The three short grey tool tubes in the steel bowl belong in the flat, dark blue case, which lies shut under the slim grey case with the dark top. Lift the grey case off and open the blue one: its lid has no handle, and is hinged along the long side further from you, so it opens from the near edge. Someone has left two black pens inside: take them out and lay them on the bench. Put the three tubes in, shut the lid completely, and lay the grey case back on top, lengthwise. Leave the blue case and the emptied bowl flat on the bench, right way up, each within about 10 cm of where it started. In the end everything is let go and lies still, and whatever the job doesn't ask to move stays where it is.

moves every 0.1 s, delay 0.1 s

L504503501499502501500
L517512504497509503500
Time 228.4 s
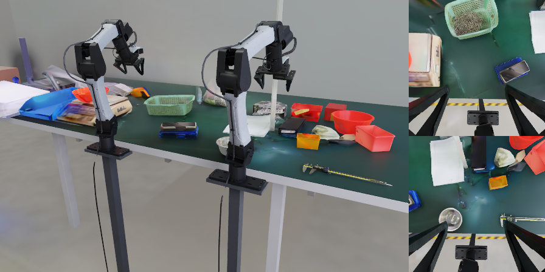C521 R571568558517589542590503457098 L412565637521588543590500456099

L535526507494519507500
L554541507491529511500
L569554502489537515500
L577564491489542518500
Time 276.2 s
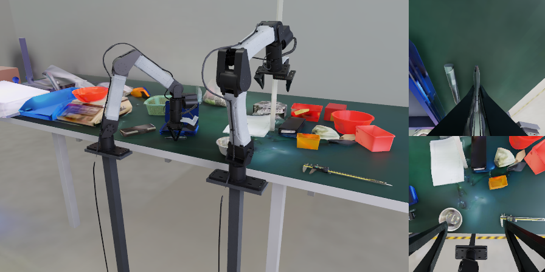C521 R571568558517589541590503457098 L464638597497600499488498401008

L507501500
L507500500
L507499501
L507499501
L507499500
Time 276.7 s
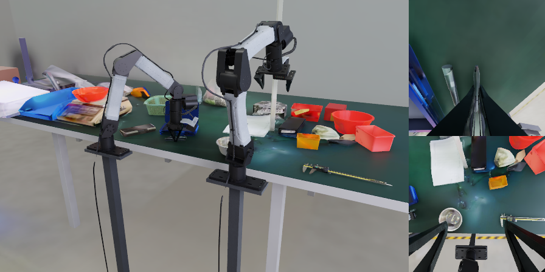C521 R571568558517589541590503457098 L464639597497600499488498401008

L506499500
L505499500
L504499500
L504499500
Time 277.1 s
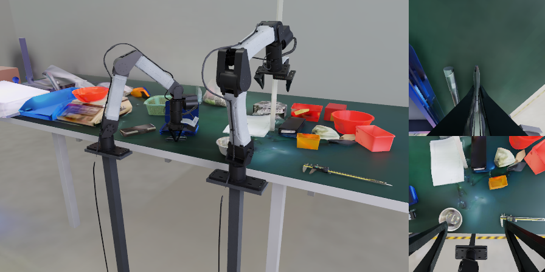C521 R571568558517589541590503457098 L464639597498600499488499401008

L504498500
L503498500
L503498500
L503498501
L503498501
L502498501
L502498501
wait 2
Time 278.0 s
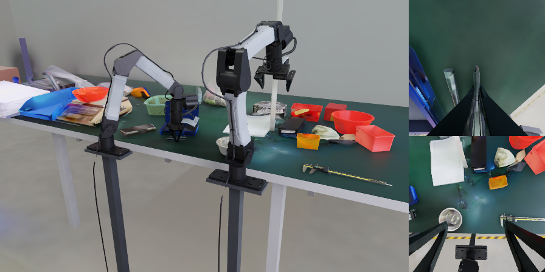C521 R571568558517589541590503457098 L465639597498600499487499401008

hold
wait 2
R491510503499504501492 L500500500500500500521
R482519506497508503492 L500500500500500500521
R474528506496513504481 L504493501500500500516
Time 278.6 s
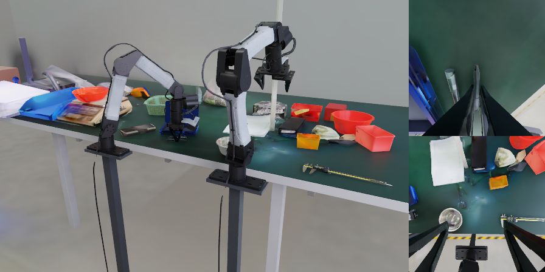C521 R569570559517590541590503457093 L465639597498600499487499401020

R473529505495517504485 L508487503
R474530504495520503492 L511482504
R484521502497518502500 L507489502
R484522501497519502485 L500487501
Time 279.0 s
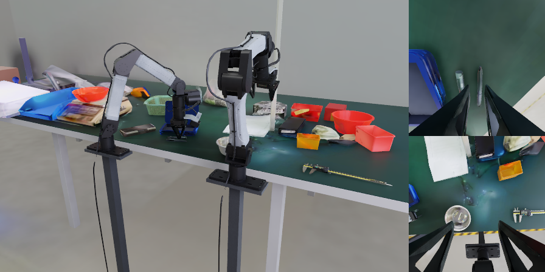C521 R558580562515593534586505449077 L469634599500600500487500401028

R481523503497519501485 L493483500
R475529505496519502492 L493476501
R484522503497517501500 L496478502
R485524504497518501485 L494475506501499496500
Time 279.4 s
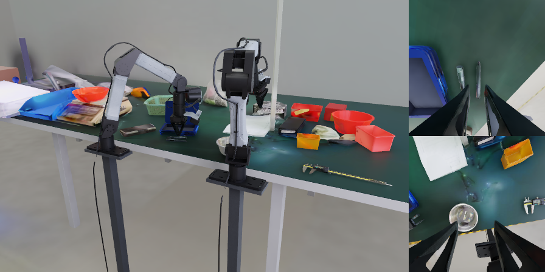C521 R550587564516595528578505438062 L468630598496600499487498401028

R482528506496518502485 L488473509501497496500
R476534507495519503493 L484471511501496495500
R483527505496516502500 L487477511501496496500
R483527505496517501488 L479481514501495495500
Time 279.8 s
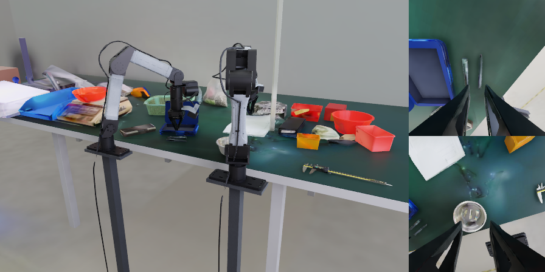C521 R543596566515596521569505428048 L465623600500600500489500401028

R481528506496518501489 L470483518501493495500
R483526504495515501494 L468487516500493496500
R486525502495515501488 L465489515500493496500
R488524503497515501488 L461493515499493496500
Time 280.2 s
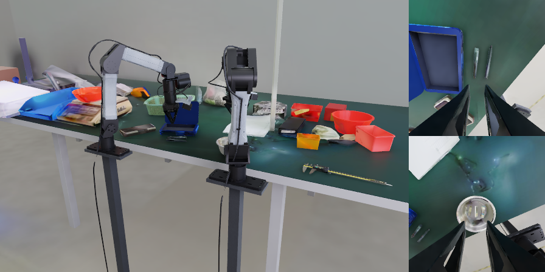C521 R536603568515598515559503419034 L459617606506600502496502400028

R486527504496515501494 L456493519499492496500
R490522501496512501500 L468494513500495496500
R491523500497509500500 L469495512499496496500
R490525500498507500500 L465496513499495496500
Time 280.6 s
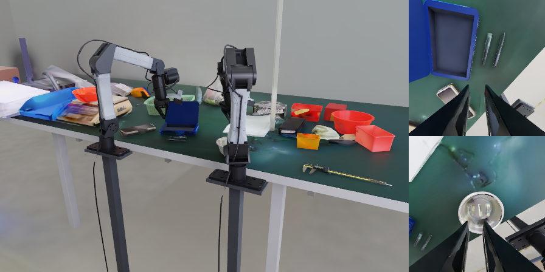C521 R532610569515598510549502413026 L449614612511599503505503400028

R488530500497506500500 L459494518499493495500
R491524498496504500500 L469495511499496496500
R494523497497503500500 L469496509499496496500
R496524498 L465497509498496496500
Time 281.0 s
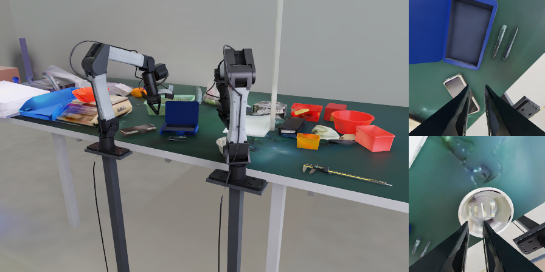C521 R529617570514599509544501410026 L439610620517598506513504401028

R495529497 L459495513498494495500
R496523495497501499500 L470497507498497496500
R497515494497501499500 L472497506498497495500
R499508496 L469496509498496494500
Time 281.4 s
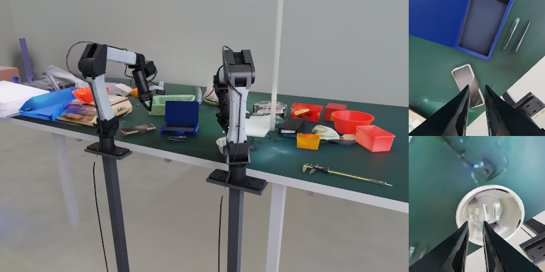C521 R528623570514599508543501410026 L429608626521597508521503402028

R499506497 L463492514499494494500
R499506496 L474493508500497495500
R499506496 L477490511501498494500
R500505497 L478488513501497493500
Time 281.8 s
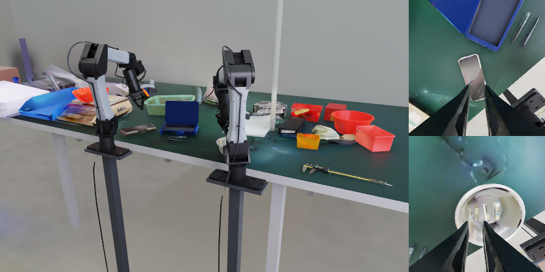C521 R528624570514599508543501410026 L418607630524597508529501404028

R500503499 L476487515502496493500
L480491512501497494500
L485495508500498495500
L489496506499499495500
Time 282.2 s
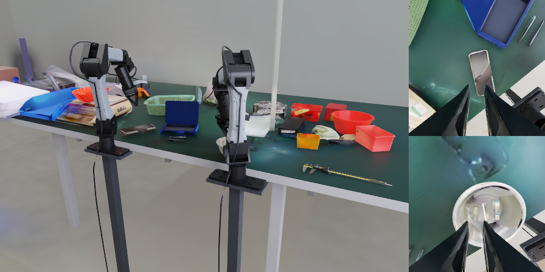C521 R528625569514599507543500410026 L410604635529595512534501406028

L490496505499499496500
L491496504499499496500
L492496504500498497500
L493497503499498497500
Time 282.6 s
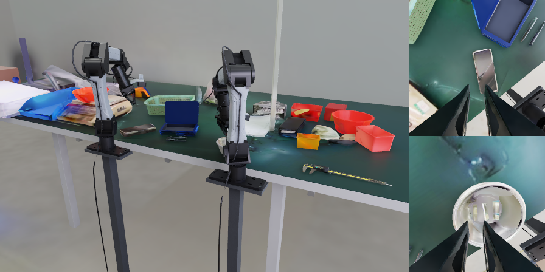C521 R528625569515599507543500410026 L407603638531594512536500407028

L493497503499498497500
L492497503499498497500
L494498501499498497500
L496498500
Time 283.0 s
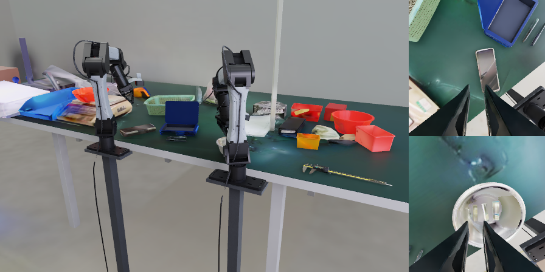C521 R528625569515599507543500410026 L404602639532594513537500407028

L498499499
L499499499
L499499498
L499499498
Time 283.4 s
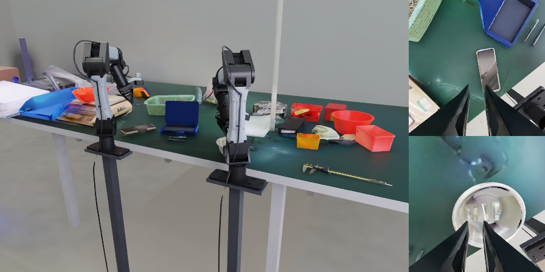C521 R528625569515599507543500410026 L404602640533594513537500407028

hold
hold
hold
hold
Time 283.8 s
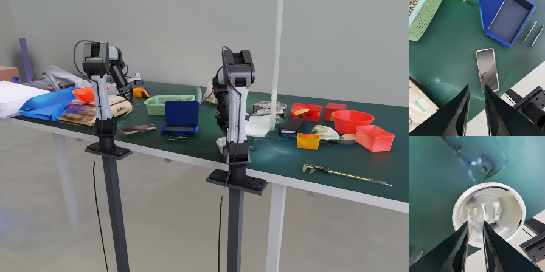C521 R528625569515599507543500410026 L404602639534593513538499408028

hold
R499507500500497500500
R498515500500495500500
R498521498499496500500
R499522497498497500500
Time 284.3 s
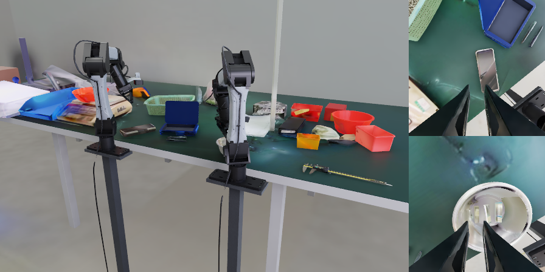C521 R527628570515599508544501410026 L404602639534593512538498408028

R500519498
R500512498
R500510499
R499508500
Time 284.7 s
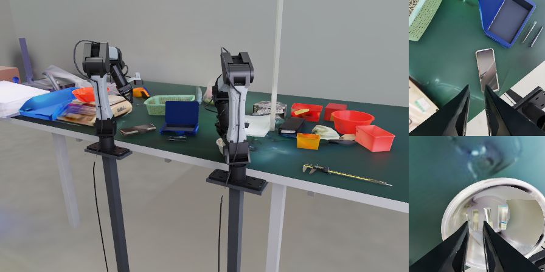C521 R527634570515599507545500411026 L404602639534593512538498408028

R500509500
R500509500
R500509500
R500509500
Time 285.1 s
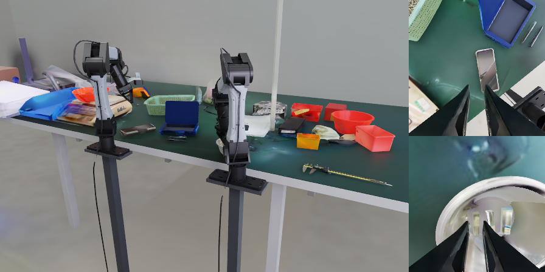C521 R527637570515599508545500411026 L404602639534593512538498408028

R500507500
R500504500
hold
hold
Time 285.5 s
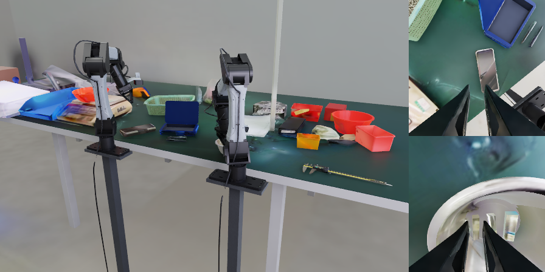C521 R527638570515599508545500411026 L404602639534593512538498408028

hold
hold
hold
hold
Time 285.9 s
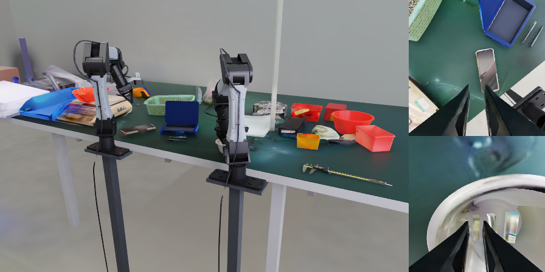C521 R527639570515599508546500411026 L404602639534593512538498408028

hold
hold
hold
R500500499500500501474
R499500499500500501474
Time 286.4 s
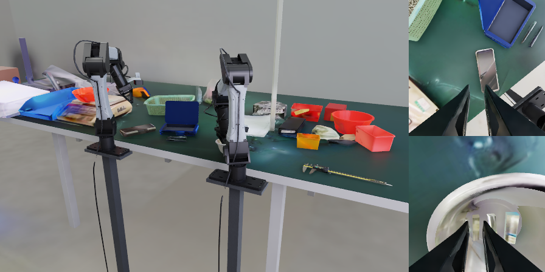C521 R527639571515599508546500411018 L404602639534593512538498408028

R500500497499500500491
R500499500500500500491
R500499500500500500491
R501486503
R501474506
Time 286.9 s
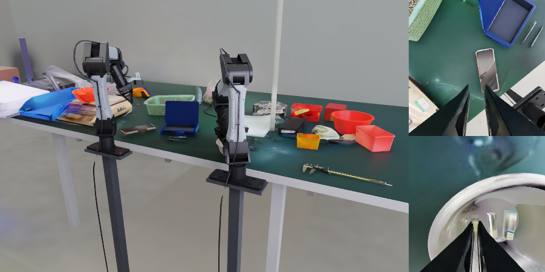C521 R527639570515599507546499411009 L404602639534593512538498408028

R502454508
R502438513507500501491
R498438516510498501491
R493445521512495501491
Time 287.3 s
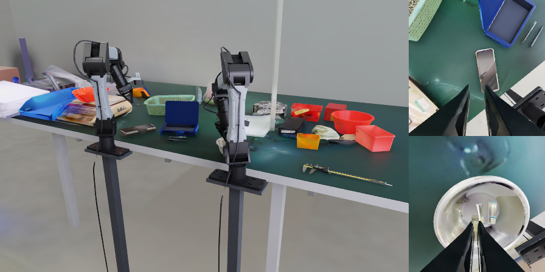C521 R528629567515599500547493412009 L404602639534593512538498408028

R483463527511488501491
R475476531511481500491
R468483535511476500491
R466489538510474499491
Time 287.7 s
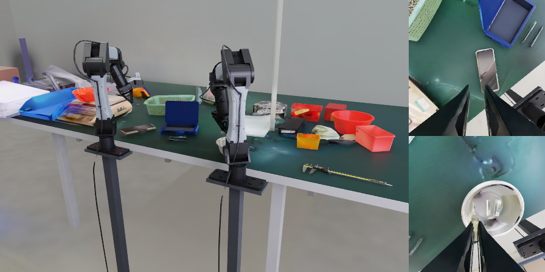C521 R523620573514599509557500418009 L404602639534593512538498408028

R465492539509474498491
R465492538508473498491
R465491539509473498491
R465490539510473498491
